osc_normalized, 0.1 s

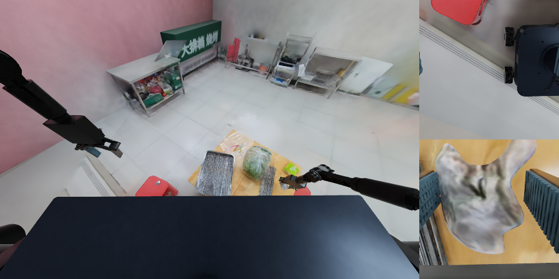R 396 -603 79, 18 -15 -97, -59 -80 2, 58. L 367 423 596, -1 0 -100, -3 -100 0, 84. Base. Camera 110 -1 1035, 61 0 -79, -1 -100 0

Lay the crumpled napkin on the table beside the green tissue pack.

[0.065, -0.112, -0.043, -0.014, -0.003, 0.002, 0.00, 0.000, 0.000, 0.000, 0.000, 0.000, 0.000, -1.00, 0.000, 0.000, 0.000]
